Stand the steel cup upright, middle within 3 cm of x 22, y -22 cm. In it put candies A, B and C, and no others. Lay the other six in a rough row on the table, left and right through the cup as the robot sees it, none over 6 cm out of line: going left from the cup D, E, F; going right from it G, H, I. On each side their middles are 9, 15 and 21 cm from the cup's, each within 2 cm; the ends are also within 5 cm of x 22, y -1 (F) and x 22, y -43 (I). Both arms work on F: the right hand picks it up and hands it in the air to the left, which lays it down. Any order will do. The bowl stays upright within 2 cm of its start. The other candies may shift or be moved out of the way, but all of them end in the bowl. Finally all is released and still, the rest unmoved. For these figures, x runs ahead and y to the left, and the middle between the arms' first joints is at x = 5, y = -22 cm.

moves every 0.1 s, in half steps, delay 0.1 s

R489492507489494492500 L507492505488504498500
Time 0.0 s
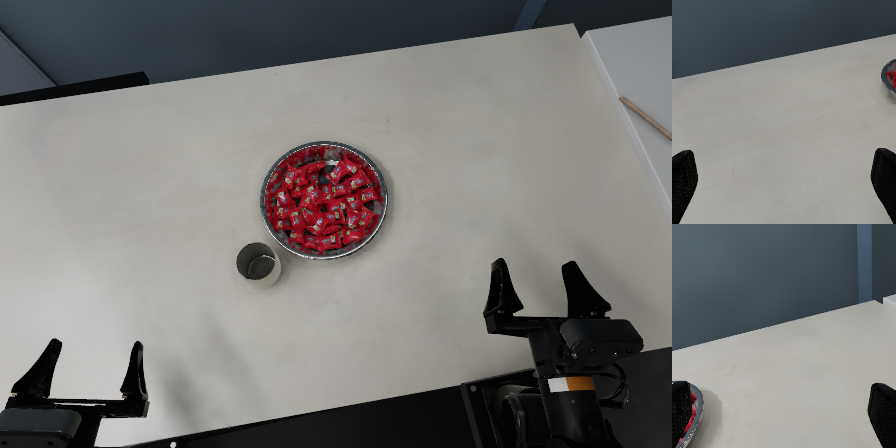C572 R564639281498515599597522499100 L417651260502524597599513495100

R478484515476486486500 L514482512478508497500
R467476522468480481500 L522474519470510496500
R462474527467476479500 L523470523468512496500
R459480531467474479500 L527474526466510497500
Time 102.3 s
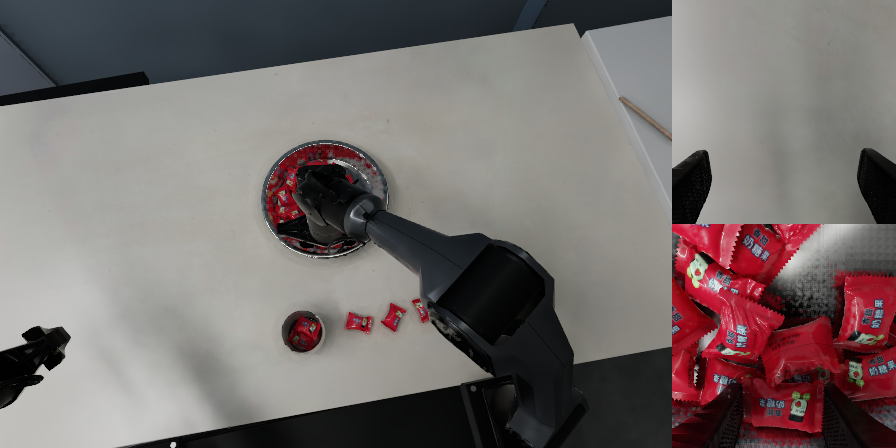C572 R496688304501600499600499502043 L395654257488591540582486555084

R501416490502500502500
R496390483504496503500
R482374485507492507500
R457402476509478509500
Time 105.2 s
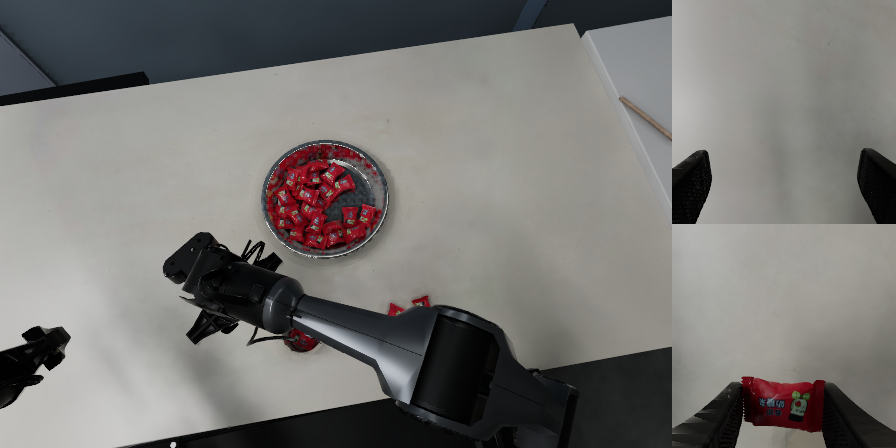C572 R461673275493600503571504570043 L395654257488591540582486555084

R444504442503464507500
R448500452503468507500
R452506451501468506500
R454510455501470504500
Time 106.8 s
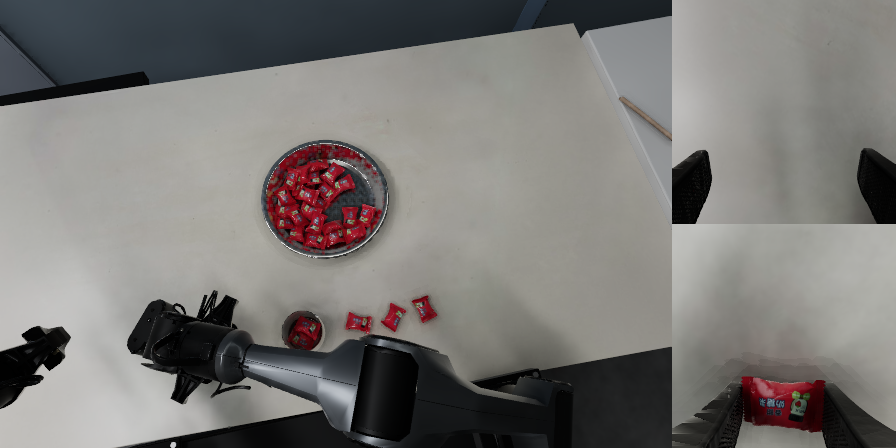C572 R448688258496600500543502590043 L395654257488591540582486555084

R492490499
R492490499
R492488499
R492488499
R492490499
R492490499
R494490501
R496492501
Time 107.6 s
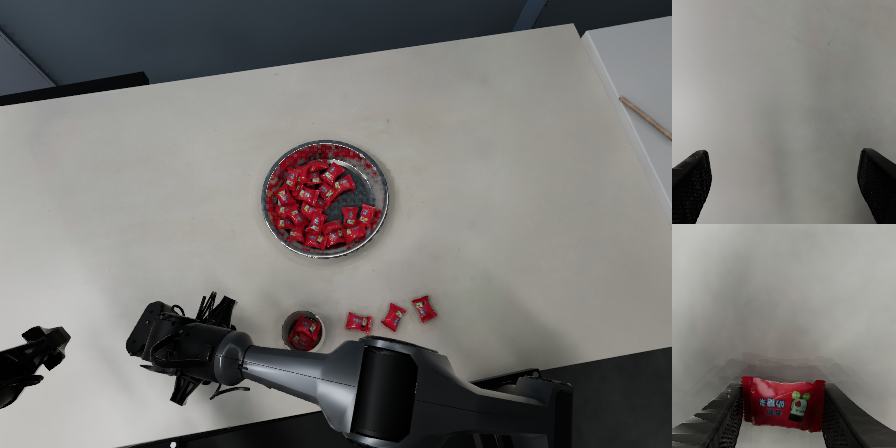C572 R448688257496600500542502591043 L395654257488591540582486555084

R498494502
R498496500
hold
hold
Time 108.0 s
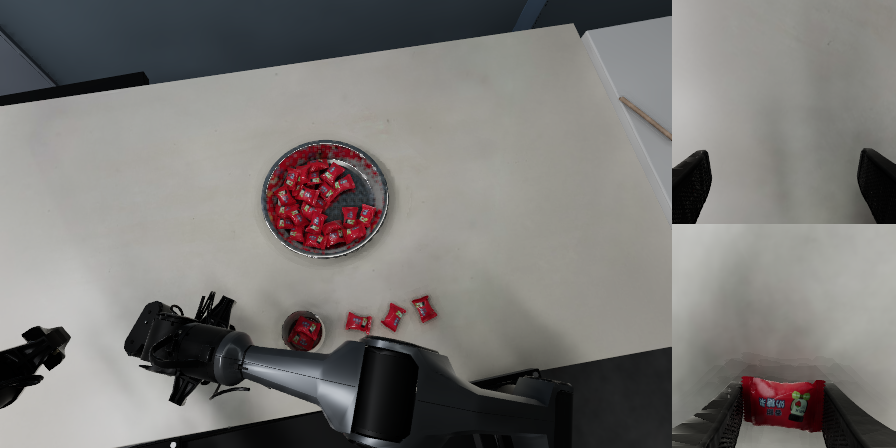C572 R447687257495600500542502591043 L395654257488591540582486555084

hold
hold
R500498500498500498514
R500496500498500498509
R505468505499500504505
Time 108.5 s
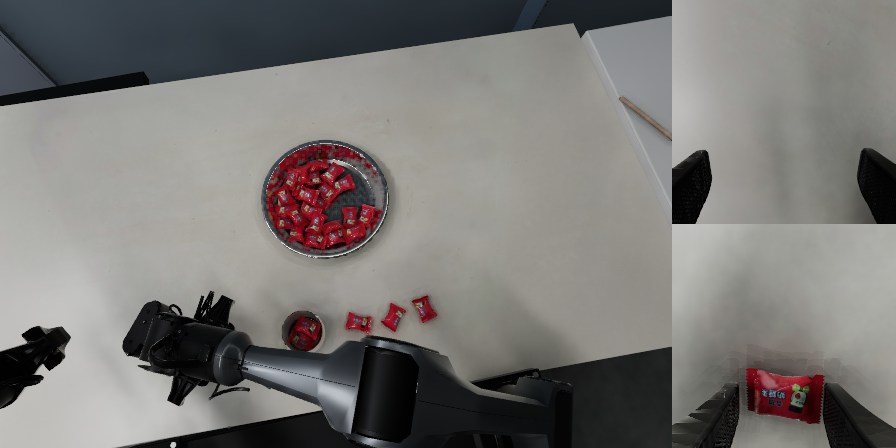C572 R446686257494600500542502591050 L395654257488591540582486555084

R513442510501500508500
R528438528501496506500
R543448551
R549472555500496498500
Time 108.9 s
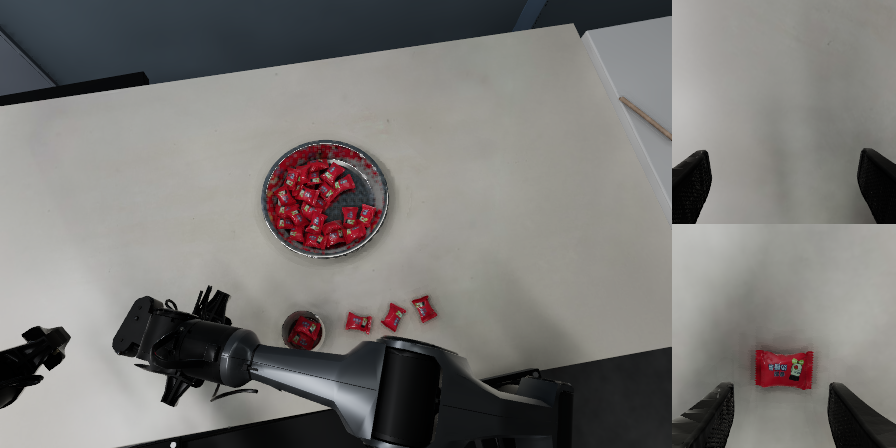C572 R447677259489599501540504592053 L395654257488591540582486555084

R556488560501496494500
R558492563501496494500
R561492567499494494500
R563490572499494494500
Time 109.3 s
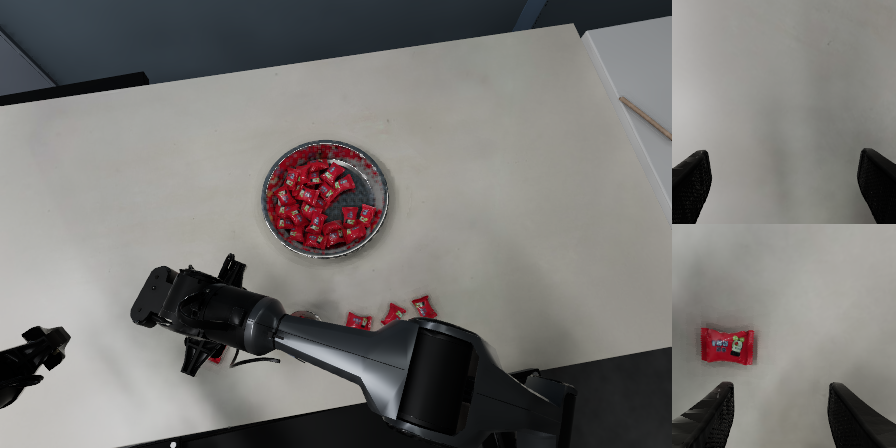C572 R455672269489599502537502593053 L395654257488591540582486555084

R563490572499494494500
R563492568499494492500
R565500566499494492500
R568508564497494492500
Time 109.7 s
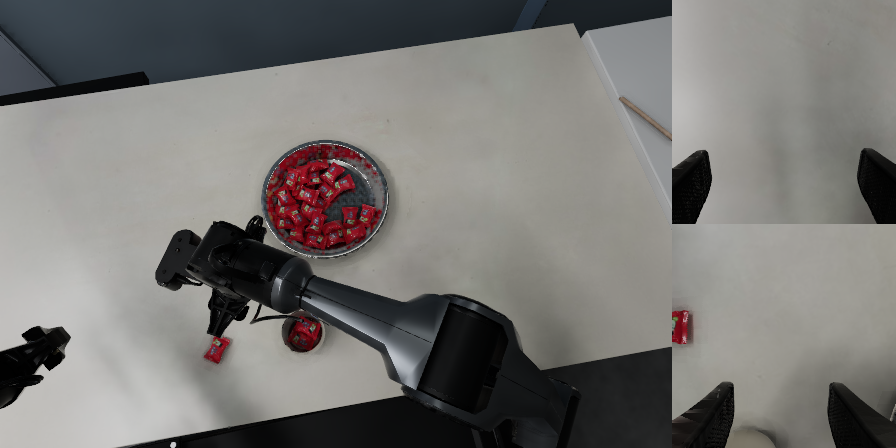C572 R463669282489599503534501594053 L395654257488591540582486555084

R568512564495494491500
R568518562495492491500
R570522560493492491500
R567526556493492491500
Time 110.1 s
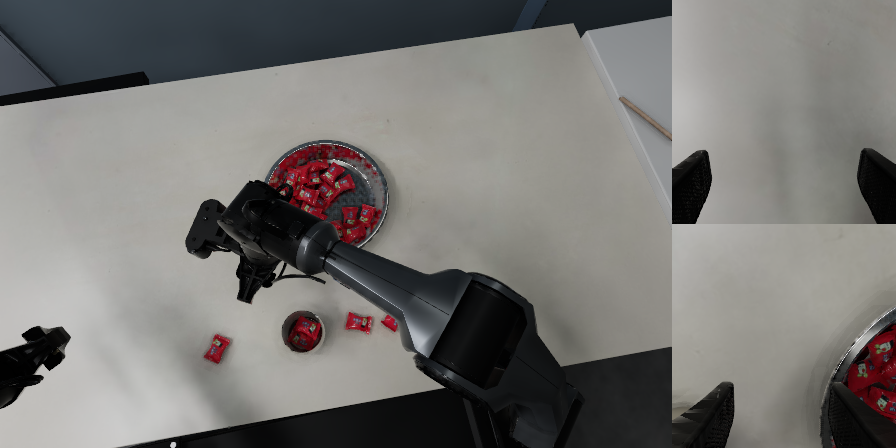C572 R471670292491600503531500595053 L395654257488591540582486555084

R549524537493494491500
R542526528493496491500
R539528524493496491500
R539526524493496493500
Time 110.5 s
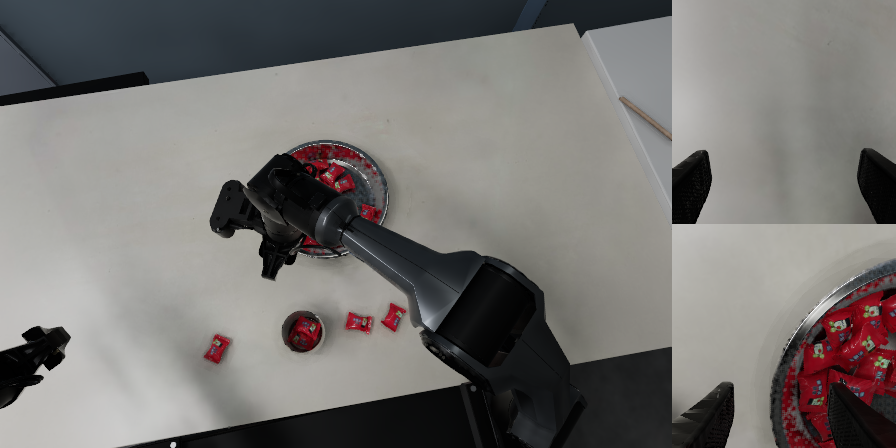C572 R479671301494600501527500596053 L395654257488591540582486555084

R535522523493498493500
R530522516493498493500
R525520512493500493500
R523518509495500495500
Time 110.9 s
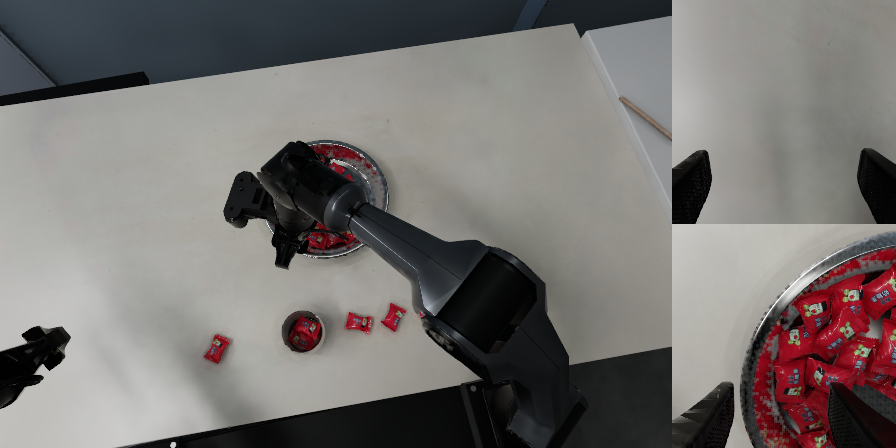C572 R483673305496600500526501597053 L395654257488591540582486555084

R521516511495500495500
R521516511495500495500
R521518511495500495500
R517516506495500495500
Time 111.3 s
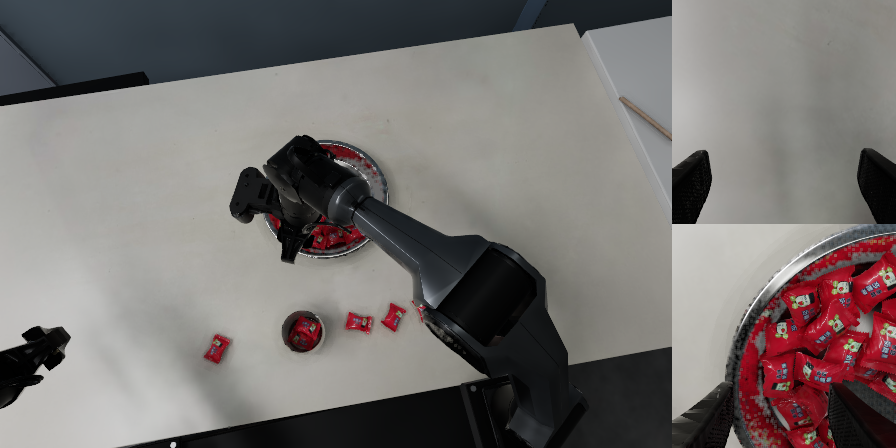C572 R485674306496600500525501597053 L395654257488591540582486555084

R514514502
R510512499
R508512497
R508512497
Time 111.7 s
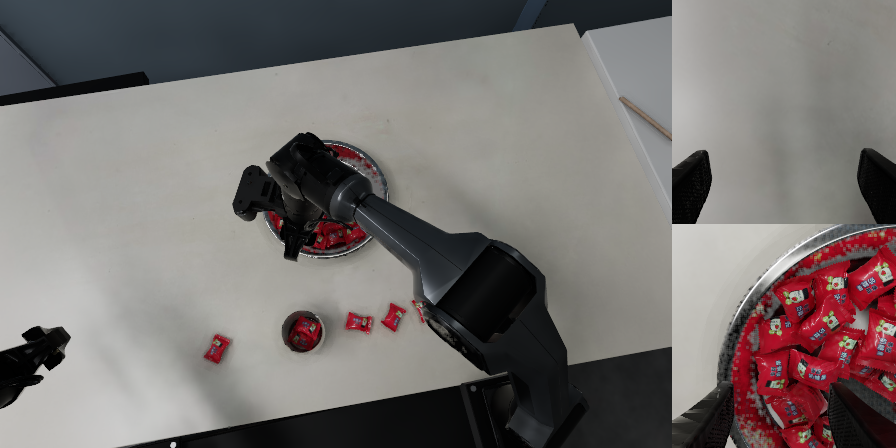C572 R486674307497600499525501597053 L395654257488591540582486555084

R508512497
R508510499
R506506499
R502502498
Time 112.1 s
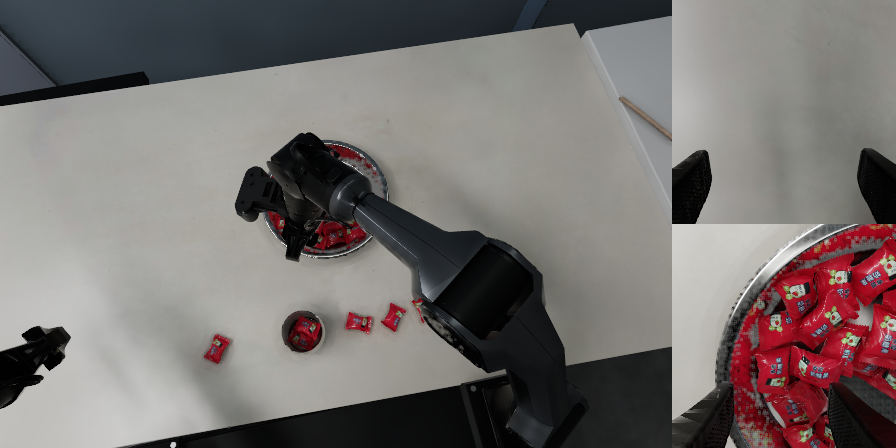C572 R487675307498600498525503597053 L395654257488591540582486555084

hold
hold
R503522490502494498477
R506542485503488496477
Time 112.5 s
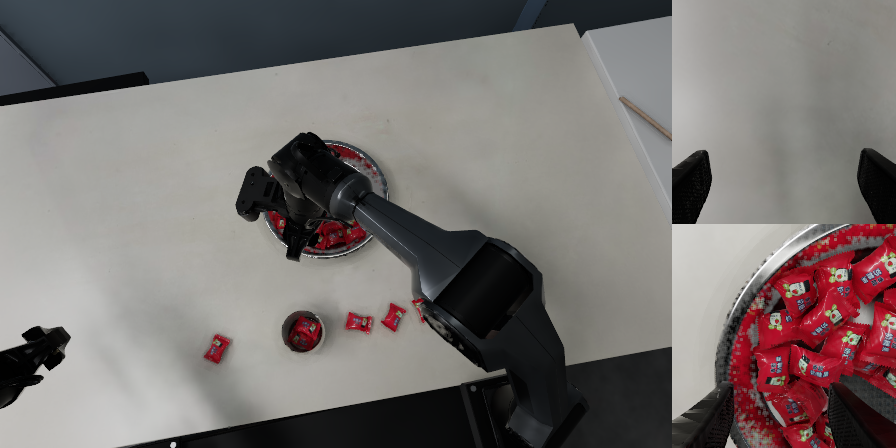C572 R487676307499600497525503597048 L395654257488591540582486555084

R509552481503486494488
R504546486507486497500
R499530494506490499500
R498526500506494501500
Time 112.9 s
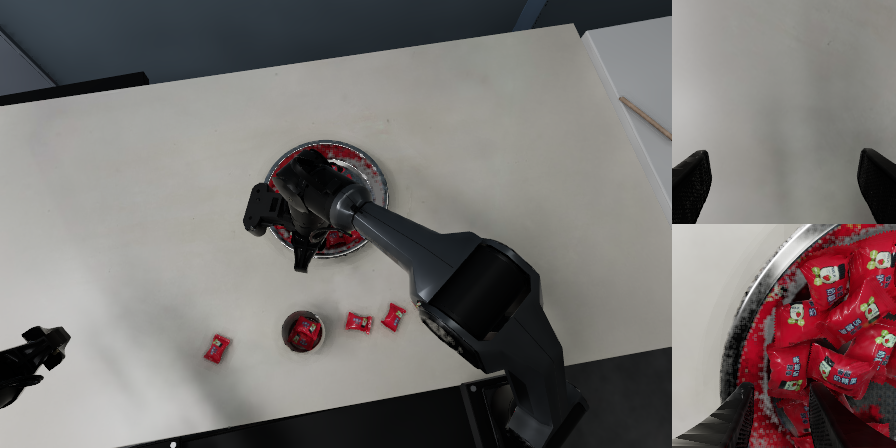C572 R489682304501600496521504598031 L395654257488591540582486555084

R497524504506496501500
R498526502504496499500
R500526502
R500526500
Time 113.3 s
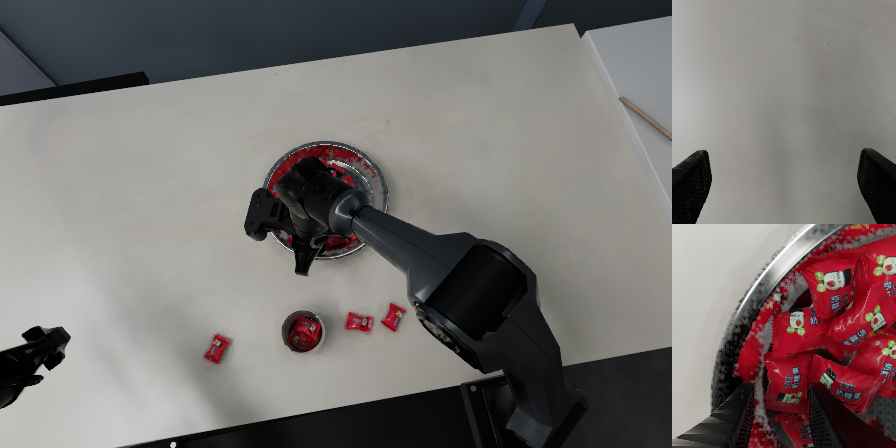C572 R489685304500600497519503598031 L395654257488591540582486555084

R500526500
R500528500
R502522500
R502516498
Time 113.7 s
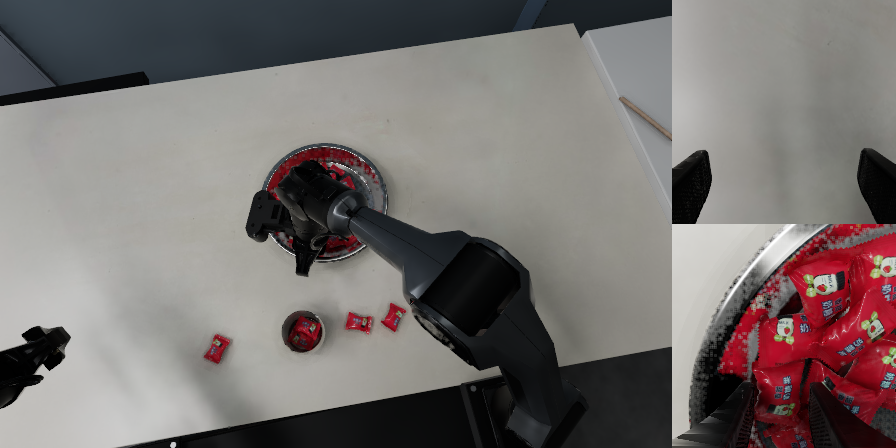C572 R489688304501600497519502598031 L395654257488591540582486555084

R502512498
R502510498
R500510498
R500510498
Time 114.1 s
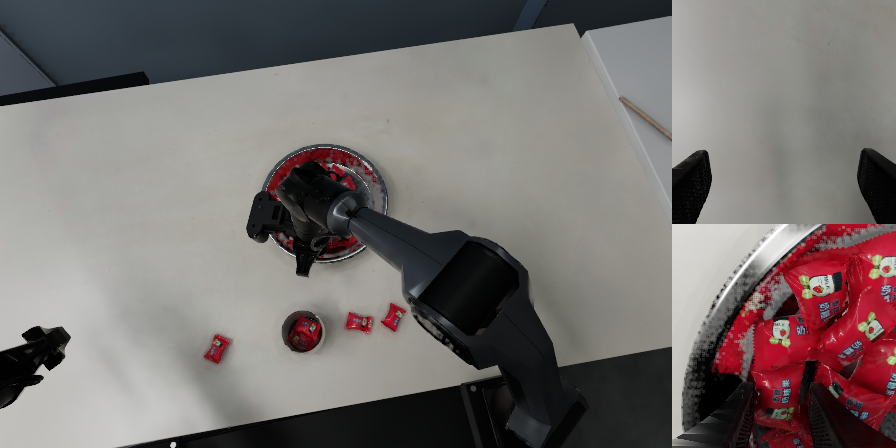C572 R489689304501600498519502598031 L395654257488591540582486555084

R500508498
R500506498
hold
hold
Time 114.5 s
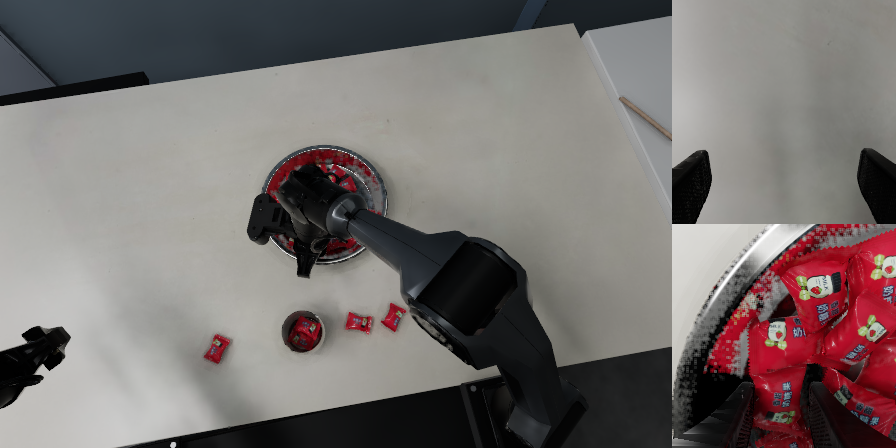C572 R489690304501600498518501598031 L395654257488591540582486555084

hold
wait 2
R500500500500500500495
R500500500500500500495
R500500500500500500492
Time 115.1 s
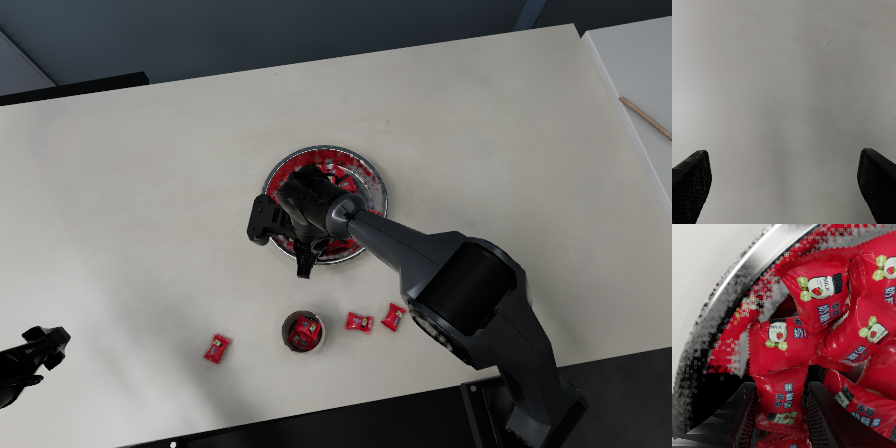C572 R489690304501600498518501598028 L395654257488591540582486555084

R502500502500500500492
R502500502500500500492
R502500502500500500495
R500500500500500502495
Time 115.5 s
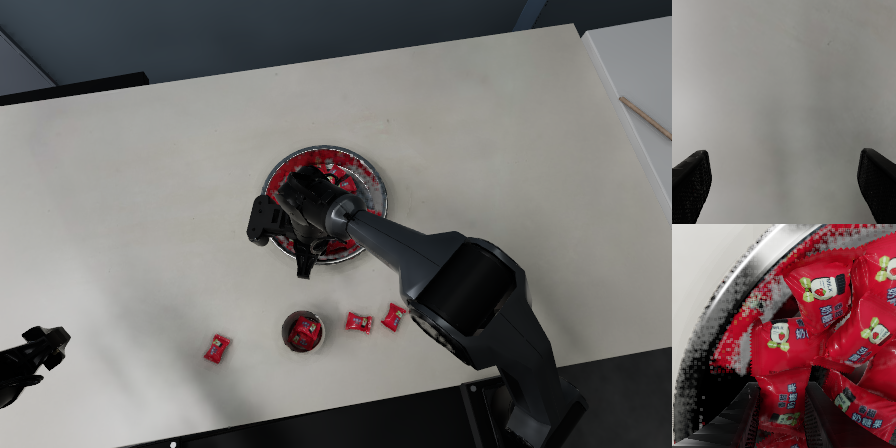C572 R489690304502600498518501598024 L395654257488591540582486555084

R502458500503500505506
R502418500505500505500
R495392495507500507500
R487380490507500509500
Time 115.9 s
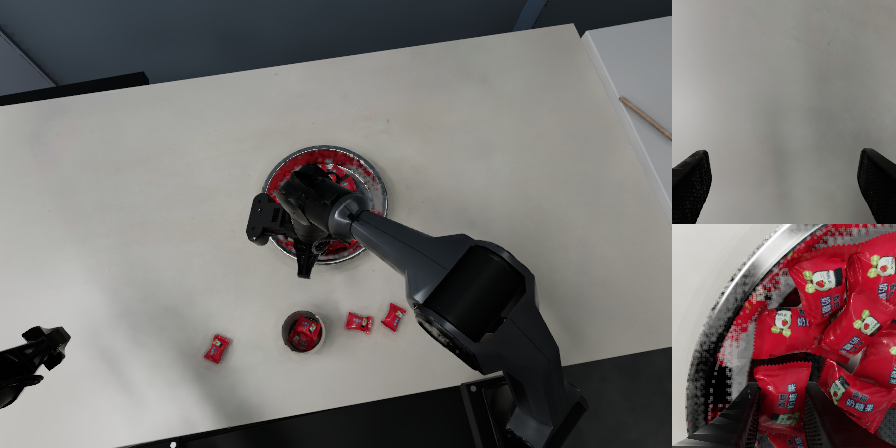C572 R489685304500600500517500599024 L395654257488591540582486555084

R470410471507496507500
R452442451503494505500
R451468449501494504500
R447480446502494502500
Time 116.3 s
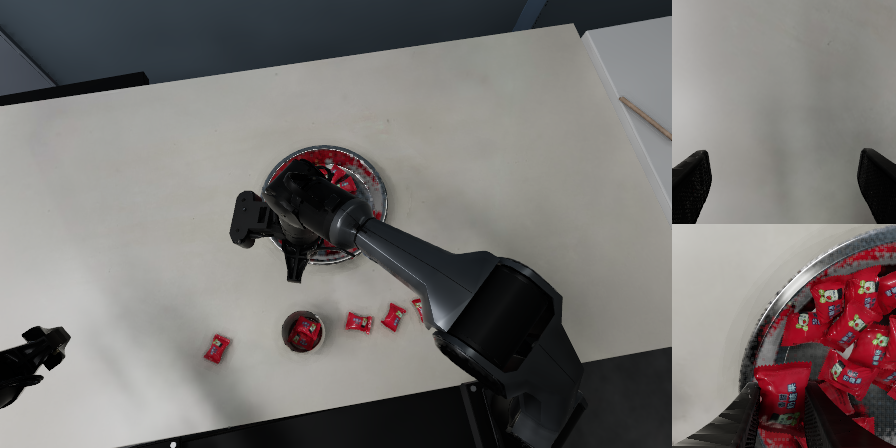C572 R484674299497600502513498599024 L395654257488591540582486555084

R443484443502494502500
R440488441501496504500
R459490460
R464496456500496500500
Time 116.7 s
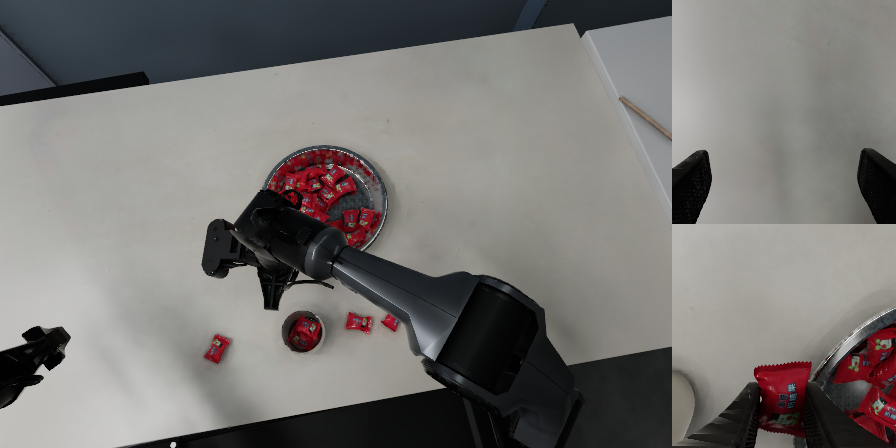C572 R475673289496600502508498600024 L395654257488591540582486555084

R461500448500496500500
R456502439500494500500
R462506426498492498500
R468510425498492498500
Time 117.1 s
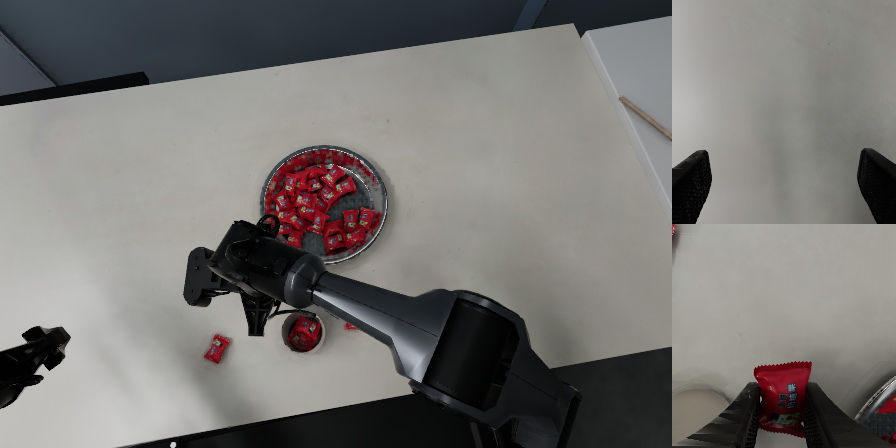C572 R469675280497600501504499600024 L395654257488591540582486555084

R472512423499492496500
R478522424499492496500
R484528431499494494500
R488526442499496496500
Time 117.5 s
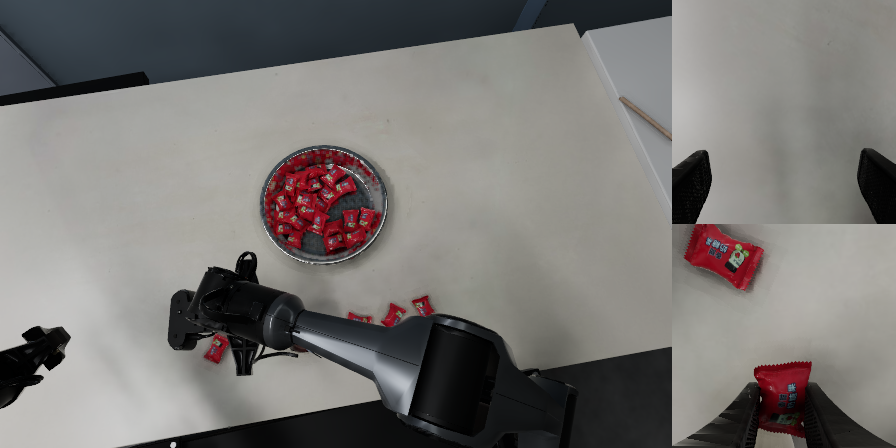C572 R465678268499600500498500600024 L395654257488591540582486555084

R487518462
R491518480
R491522493
R494524497
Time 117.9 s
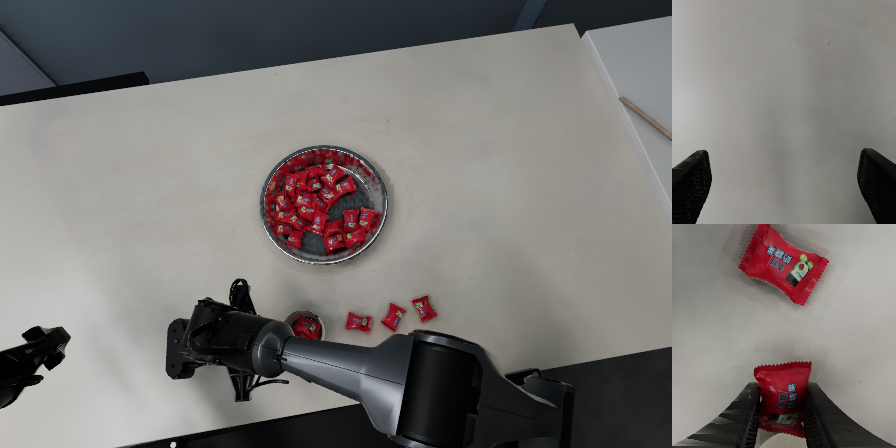C572 R464683259502600499495501600024 L395654257488591540582486555084

R494520499502502502500
R494516499
R492512499
R492512499
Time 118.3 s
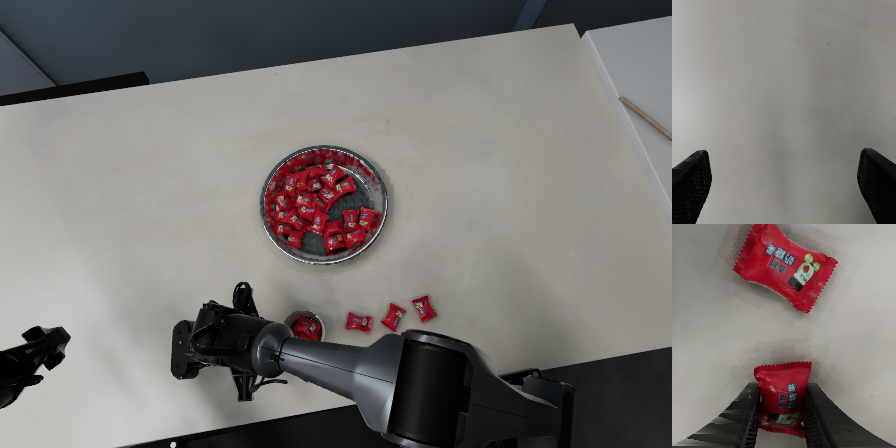C572 R464688259503600499495501600024 L395654257488591540582486555084

R494512499
R494510499
R494504501
R493498503
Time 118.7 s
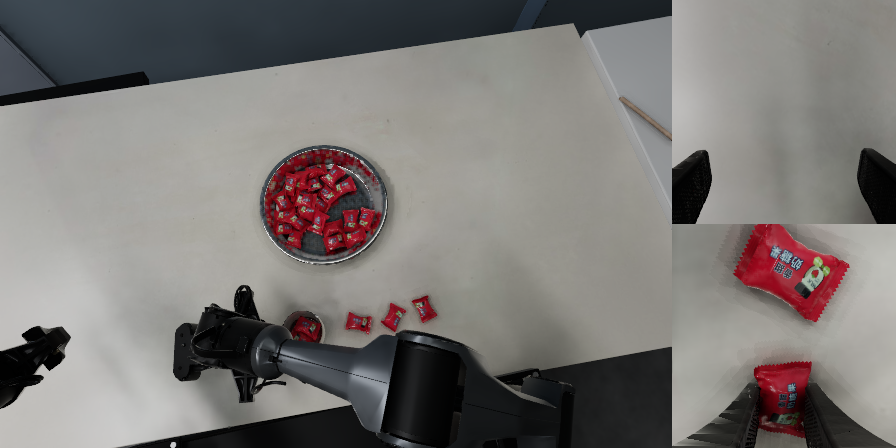C572 R464690258502600499495501600024 L395654257488591540582486555084

R495496503
R496496501
R495496503
R496496501
R496496501
R498496502
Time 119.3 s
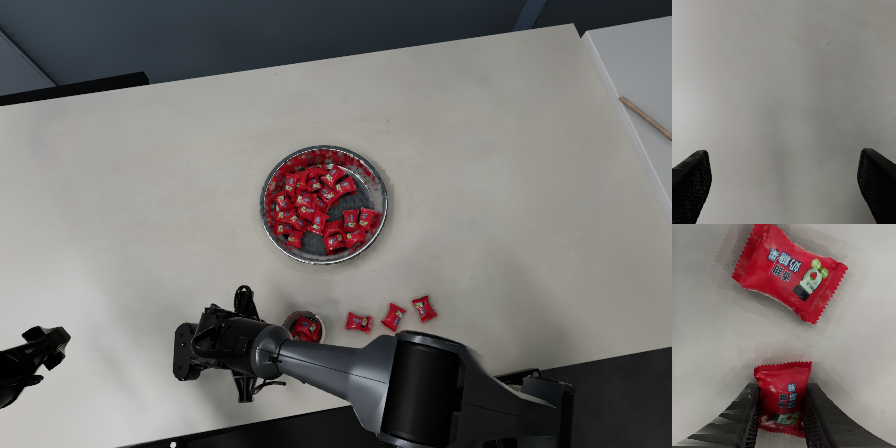C572 R464691258502600499496501600024 L395654257488591540582486555084

R498496502
hold
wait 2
R498496500500498500516
R498494500500498500516
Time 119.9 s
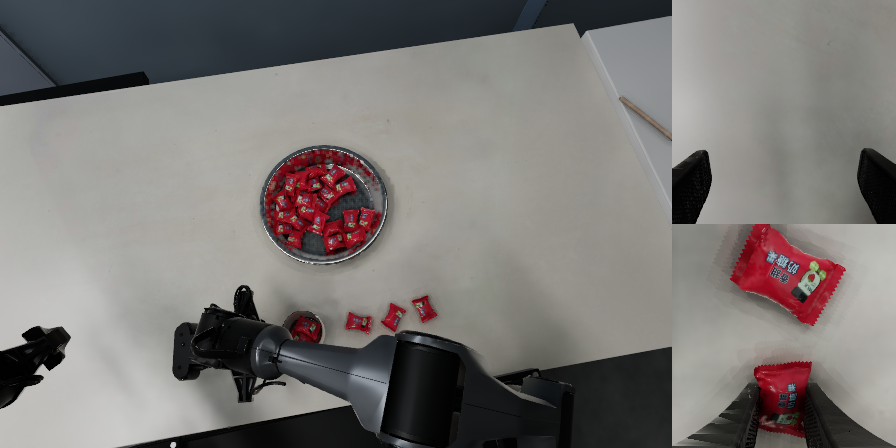C572 R464691258502600500496500600027 L395654257488591540582486555084

R500460502500498500510
R499426504
R506414529500496502500
R517420553502492502500
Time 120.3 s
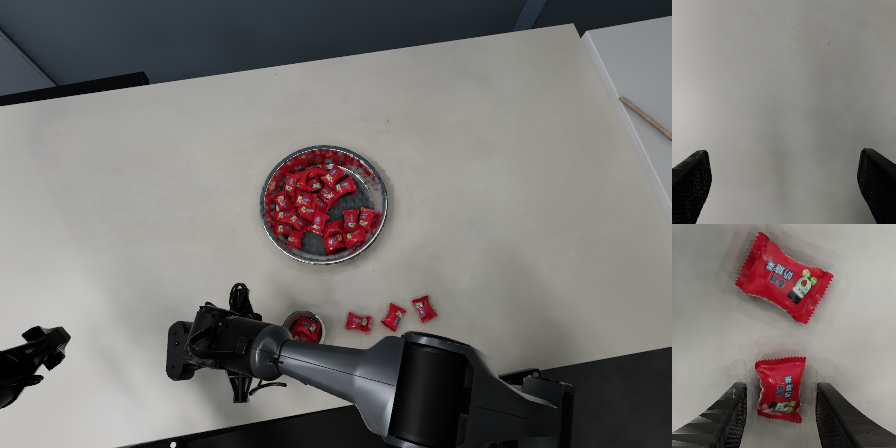C572 R462687259500600500496500600039 L395654257488591540582486555084

R526448576502490502500
R528468585502488502500
R526478587502488502500
R533482583502488500500
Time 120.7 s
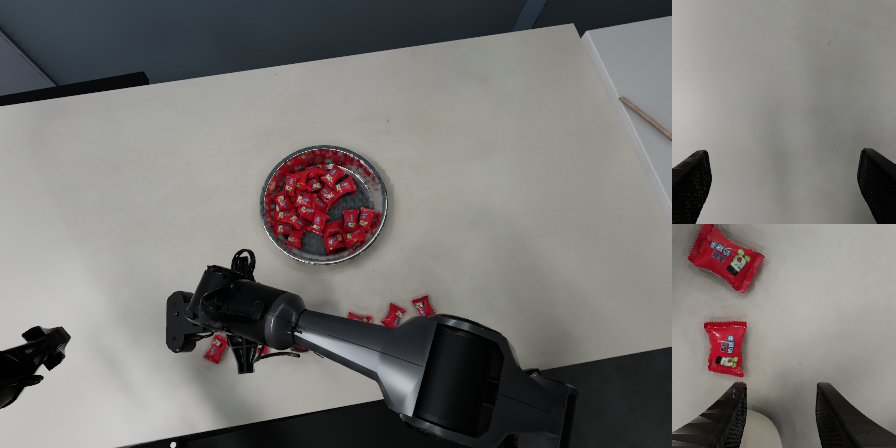C572 R465676271497600502491498600039 L395654257488591540582486555084

R539484580502488500500
R540488572500488500500
R552496562498488498500
R565504554496488497500
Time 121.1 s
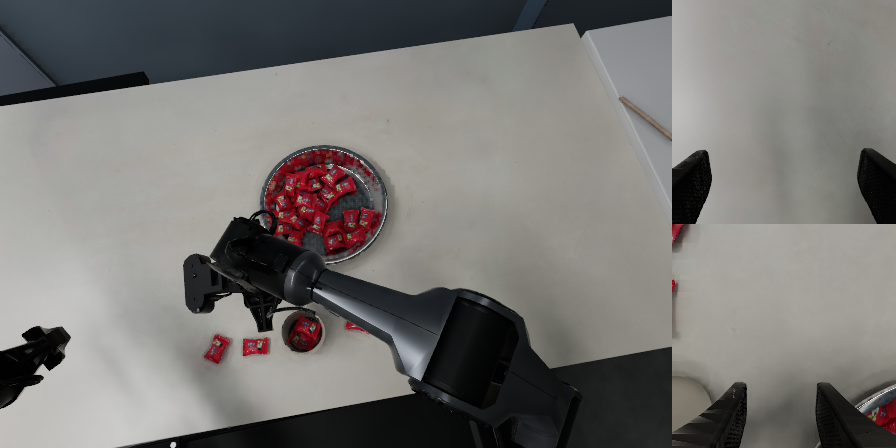C572 R470674284495600504485496599039 L395654257488591540582486555084

R572510549495490495500
R574514545495490495500
R572514545494492497500
R567514540494492497500
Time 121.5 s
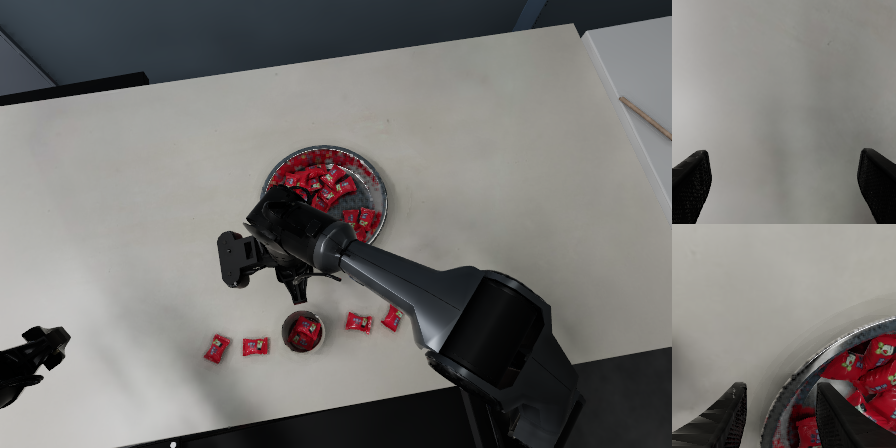C572 R482675293499600502479498598039 L395654257488591540582486555084

R547510527496494499500
R539508522496494499500
R534506519496494501500
R534506519
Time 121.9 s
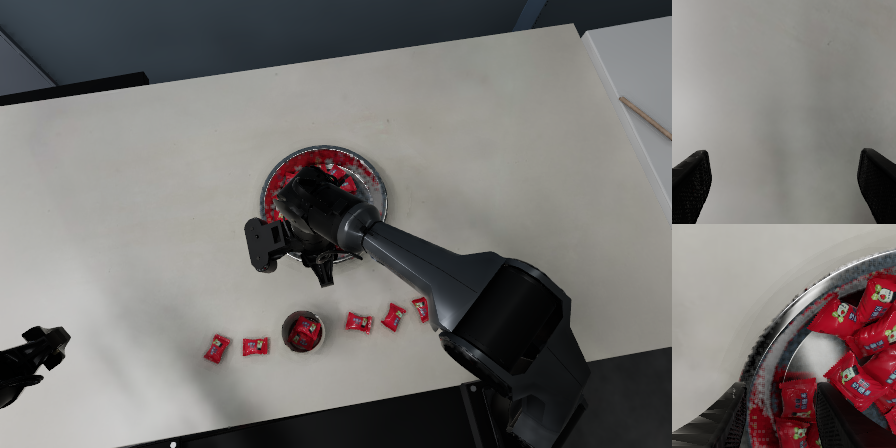C572 R491677299501600501476499597039 L395654257488591540582486555084

R528506514496498499500
R523504511
R519504507
R519506507496498499500
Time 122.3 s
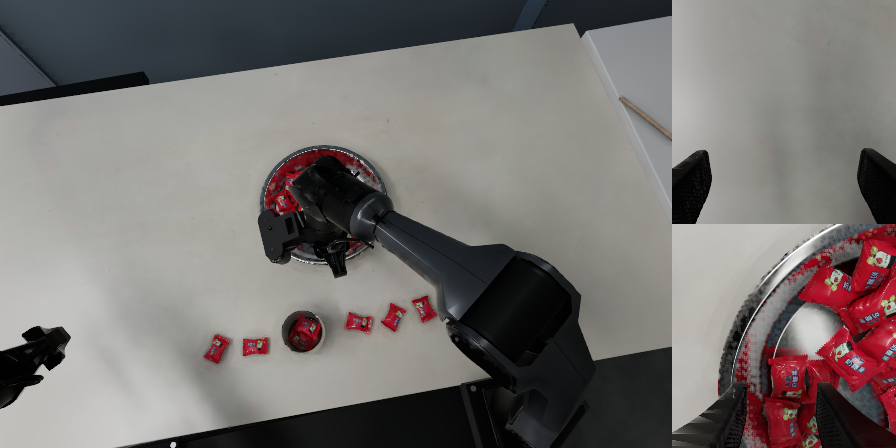C572 R495678302501600500474500597039 L395654257488591540582486555084

R517506506
R517504506
R517506506496498499500
R512504502
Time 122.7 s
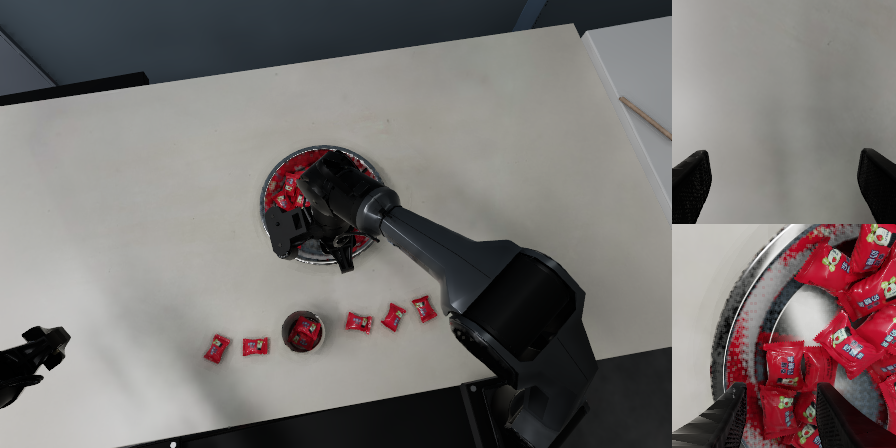C572 R498678303502600500473501596039 L395654257488591540582486555084

R506504499
R505504497
R505504497
R505504497
R503504496
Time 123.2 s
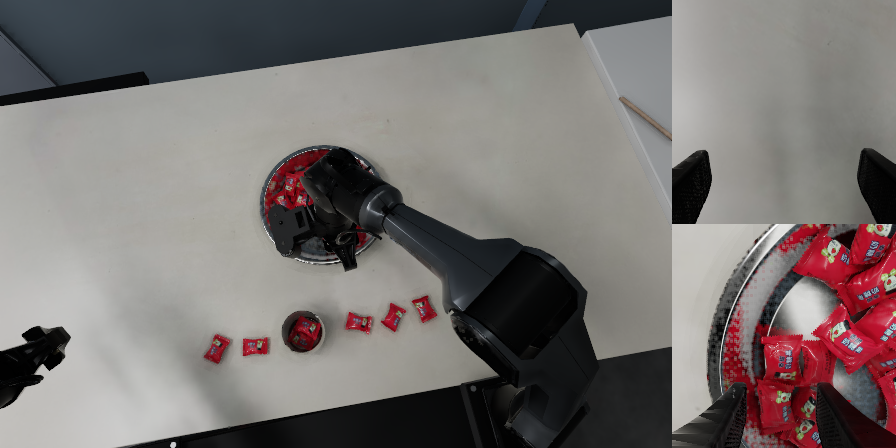C572 R498678304502600500473501596039 L395654257488591540582486555084

R503504496
R503502494
R501502496
R501502496
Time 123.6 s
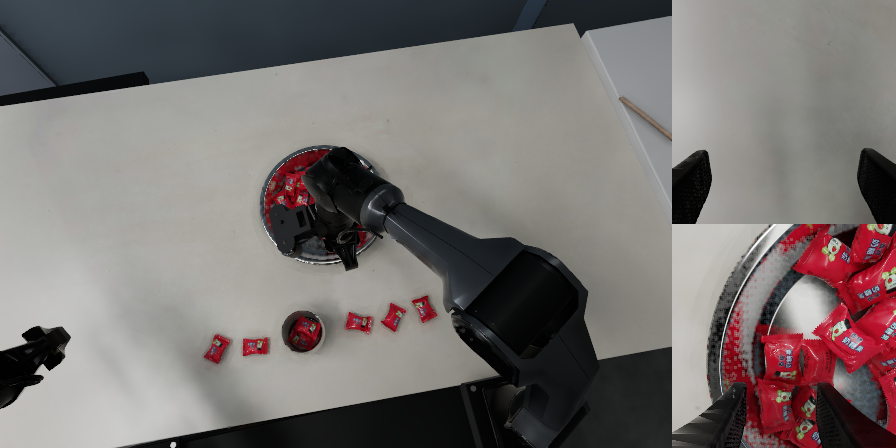C572 R499678304501600499473501596039 L395654257488591540582486555084

hold
hold
R494520497500494500489
R492534497500492500489
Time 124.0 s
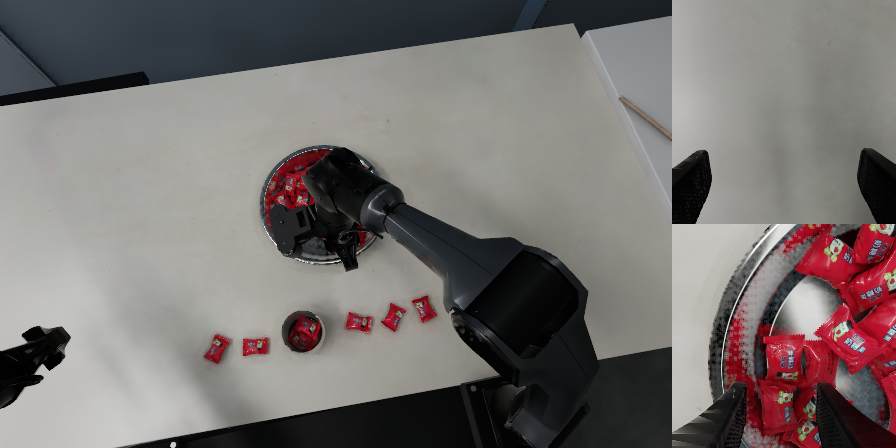C572 R499679304501600499473502596037 L395654257488591540582486555084

R491542495500490500494
R490540497502492502500
R490532497
R492526499
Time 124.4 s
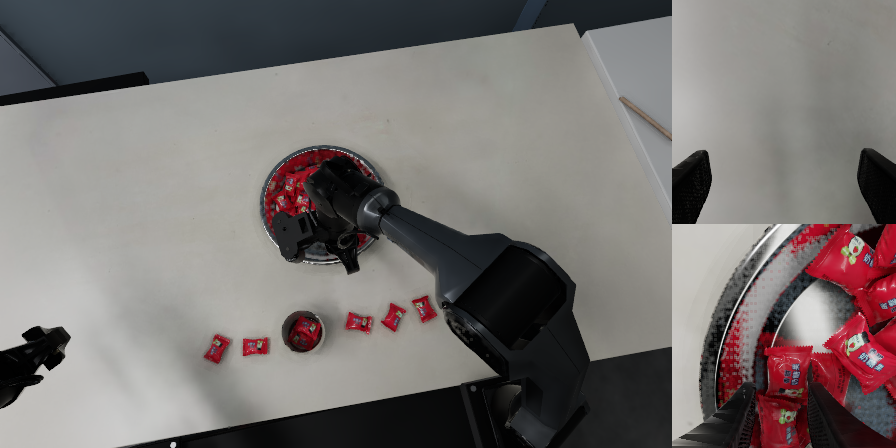C572 R499684303502600498470503595029 L395654257488591540582486555084

R492522499
R492520499
R494520497
R494520497
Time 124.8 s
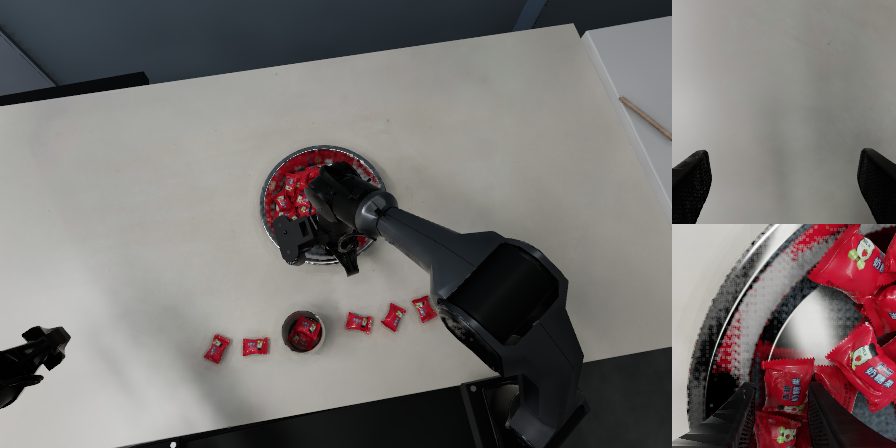C572 R499688303501600498469502595029 L395654257488591540582486555084

R494516497
R494510497
R494506497
R494504497
